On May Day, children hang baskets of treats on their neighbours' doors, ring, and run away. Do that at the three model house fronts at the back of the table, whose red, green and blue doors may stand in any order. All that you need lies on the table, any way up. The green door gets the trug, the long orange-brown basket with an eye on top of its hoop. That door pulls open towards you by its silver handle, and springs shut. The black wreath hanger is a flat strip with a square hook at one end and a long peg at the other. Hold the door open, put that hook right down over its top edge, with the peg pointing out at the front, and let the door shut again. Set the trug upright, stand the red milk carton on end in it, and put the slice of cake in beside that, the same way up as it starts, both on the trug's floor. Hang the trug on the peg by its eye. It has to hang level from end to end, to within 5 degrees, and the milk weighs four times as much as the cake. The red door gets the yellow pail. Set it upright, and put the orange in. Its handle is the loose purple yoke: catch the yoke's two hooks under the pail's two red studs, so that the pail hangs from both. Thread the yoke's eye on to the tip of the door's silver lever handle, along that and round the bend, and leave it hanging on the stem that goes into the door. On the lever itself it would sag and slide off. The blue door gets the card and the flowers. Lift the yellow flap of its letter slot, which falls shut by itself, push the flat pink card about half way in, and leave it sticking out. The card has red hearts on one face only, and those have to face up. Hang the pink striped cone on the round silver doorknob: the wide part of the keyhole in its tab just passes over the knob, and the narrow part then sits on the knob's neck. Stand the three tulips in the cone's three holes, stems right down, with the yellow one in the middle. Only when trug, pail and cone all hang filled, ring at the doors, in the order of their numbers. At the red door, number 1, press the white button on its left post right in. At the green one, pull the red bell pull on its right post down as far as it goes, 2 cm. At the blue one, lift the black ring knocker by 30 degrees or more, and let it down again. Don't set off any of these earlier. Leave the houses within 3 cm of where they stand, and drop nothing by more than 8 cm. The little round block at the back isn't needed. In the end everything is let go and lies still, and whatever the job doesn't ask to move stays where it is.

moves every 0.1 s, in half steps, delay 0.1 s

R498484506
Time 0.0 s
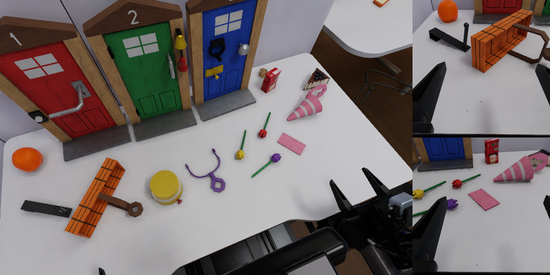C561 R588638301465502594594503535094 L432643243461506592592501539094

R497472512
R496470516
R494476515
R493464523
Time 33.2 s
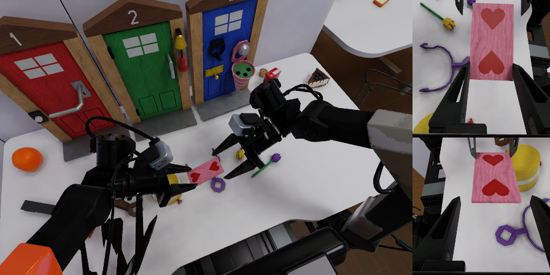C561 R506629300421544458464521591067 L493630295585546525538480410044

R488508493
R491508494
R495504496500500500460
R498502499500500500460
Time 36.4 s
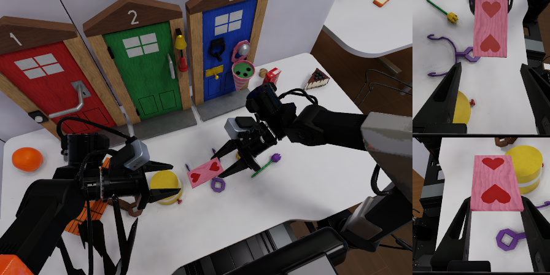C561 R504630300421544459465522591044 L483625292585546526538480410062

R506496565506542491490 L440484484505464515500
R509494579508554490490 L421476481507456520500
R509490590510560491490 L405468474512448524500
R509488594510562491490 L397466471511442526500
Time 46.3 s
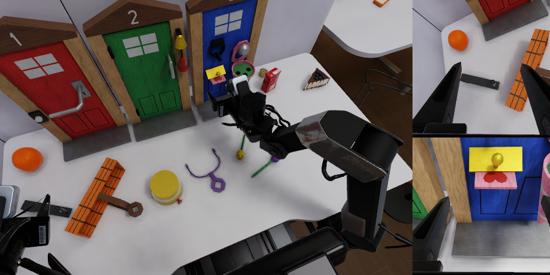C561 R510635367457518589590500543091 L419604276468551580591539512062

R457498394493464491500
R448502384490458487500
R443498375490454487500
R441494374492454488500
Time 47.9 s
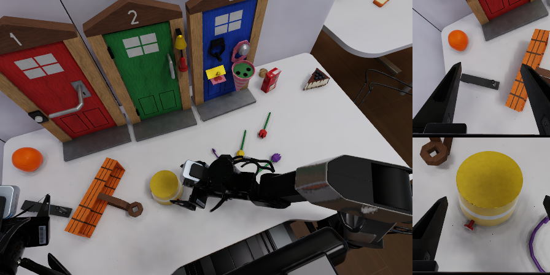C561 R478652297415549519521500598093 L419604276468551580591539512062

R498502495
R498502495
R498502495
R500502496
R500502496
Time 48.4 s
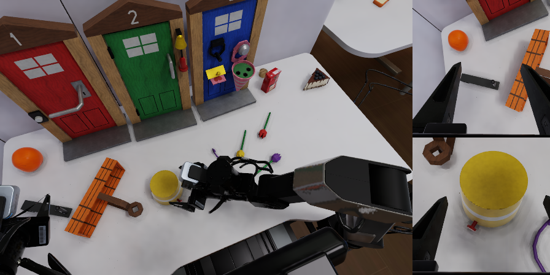C561 R478652296415549518520500598093 L419604276468551580591539512062

hold
hold
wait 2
R485514505498502499500
R473524508498504499500
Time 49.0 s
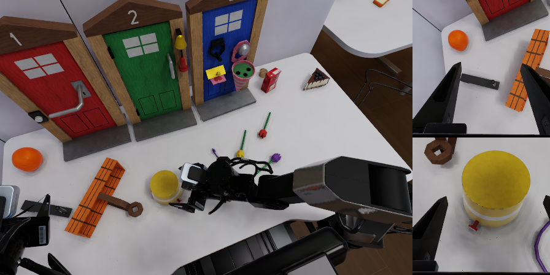C561 R477653296415549517520500598093 L419604276468551580591539512062

R470530509496506498500
R475528507
R478522506
R481516505
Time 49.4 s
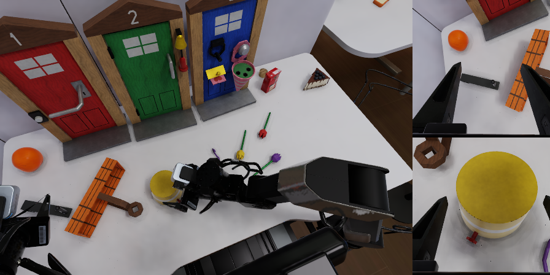C561 R473657297416551519522501598093 L419604276468551580591539512062

R485510505
R486506503
R486506503
R485506505
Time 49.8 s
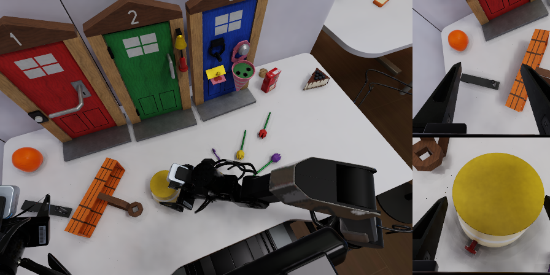C561 R470660297416551519522501597093 L419604276468551580591539512062

R485506505
R490504503498500499460
R497502503498500499460
R499500502500502500460
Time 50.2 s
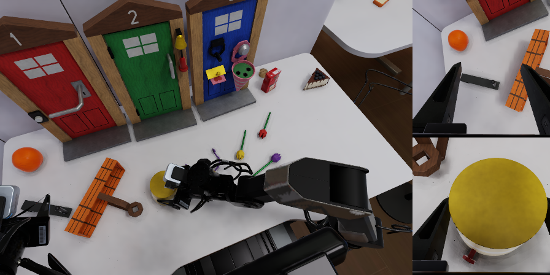C561 R468660298416551519522501597083 L419604276468551580591539512062

R499500502500502500460
R500500500499500502460
hold
hold
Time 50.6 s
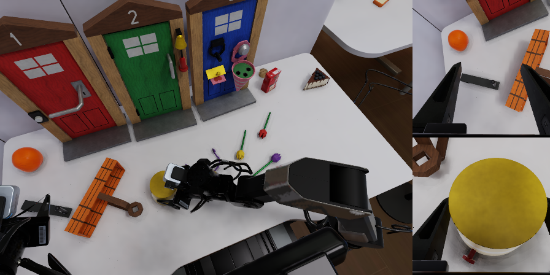C561 R468660298416551519522501597083 L419604276468551580591539512062

hold
hold
hold
R499472502 L522502509502508494463
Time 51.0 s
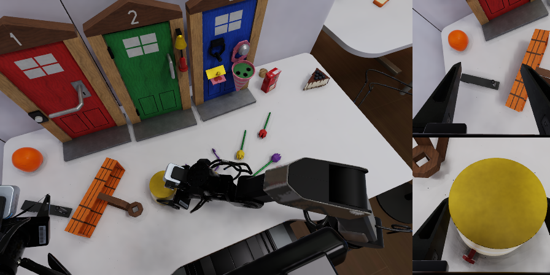C561 R468660298416550519523501597083 L419604276468551580591539512062

R500448504 L545504516504516491463
R502428505489502500490 L577506527509528484476
R501410507481504505490 L599508532514536477495
R504410512465510507490 L619512538515542474500
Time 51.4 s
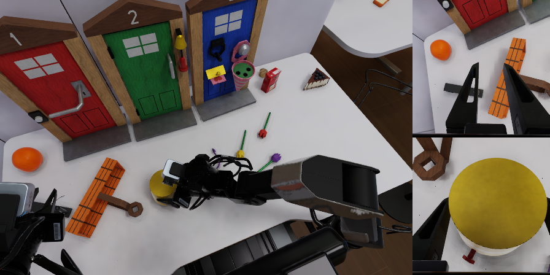C561 R469655298418554516523507597083 L429605280482549585595530502026

R507418516450514506490 L626514541513544473500
R511426522440514504490 L617514537512542477500
R512428524438516505490 L603514533511536479500
R513432527436516502490 L578516525507526483500
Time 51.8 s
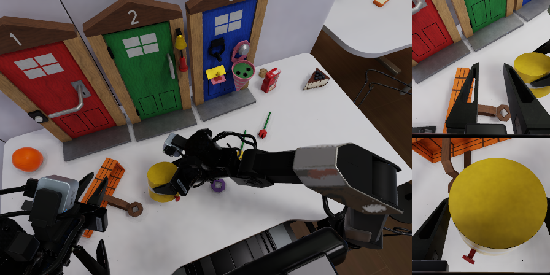C561 R470643299418557501531543584083 L451606287515539591597514478026

R512436522437516500490 L561514520503522488500
R512438524437516500490 L536508512501514492500
R512438524436516502490 L519506508502506496500
R511440526436516502490 L510504502
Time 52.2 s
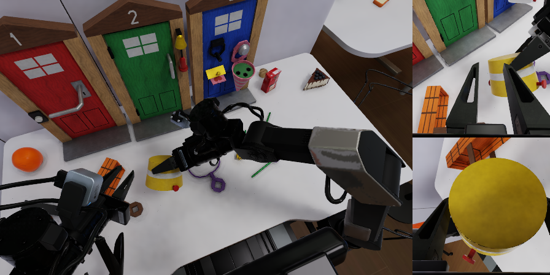C561 R473630302417553481540580545083 L461607291529534589594507467026

R512442524436516502490 L506504500
R511446522439514501490
R511448522443514503490
R510458519456512502490 L503504508
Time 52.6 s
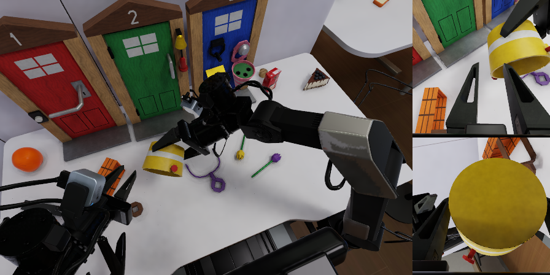C561 R475619305414541468543590500083 L462607291529534589594507466026

R509466515469508502490 L504506512
R508480507484504502490 L509512525
R505488504 L512516533
R504492502 L510514523
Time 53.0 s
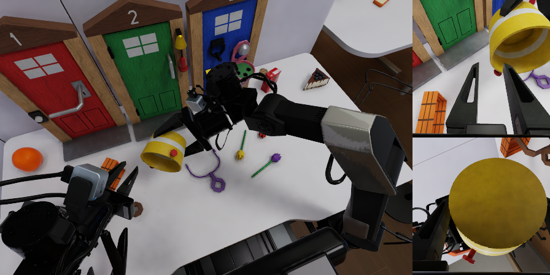C561 R475616306413536466542589486083 L463608294529533590594507467026

R502492501 L505510509
R502492501
R502494501
R502496501
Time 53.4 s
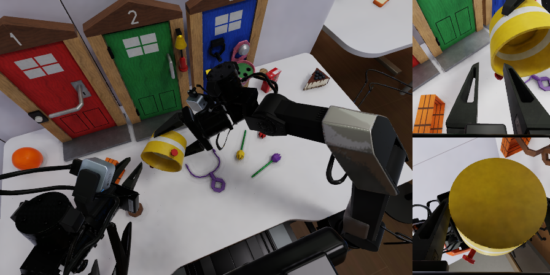C561 R476616307413535466542590486083 L464610296530534589594507466026

hold
hold
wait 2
L505506513503500499500
L511510522507500499500
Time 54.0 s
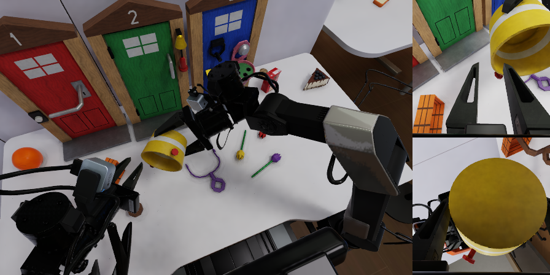C561 R476615307413535466542590486083 L464609296530534589594507466026

L510514519
L507516516
L507508516
L507508516502500501500
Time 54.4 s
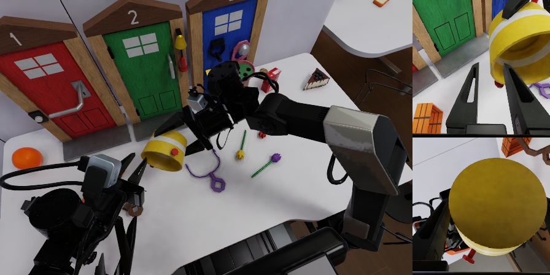C561 R476615307413535466542590486083 L465611300530531590594507467026

L504506510
L504506510
L505504513
L506504517
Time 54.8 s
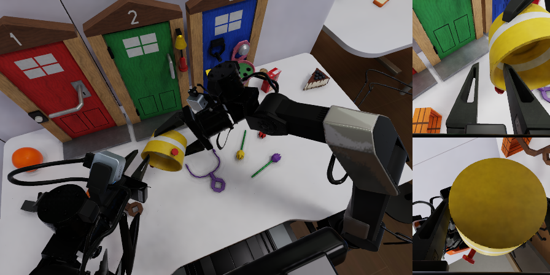C561 R476615307413535466542590486083 L466612302530530591594508467026

L503502514
L501498509503500499475
L500496504503500499475
L499498502500500500487
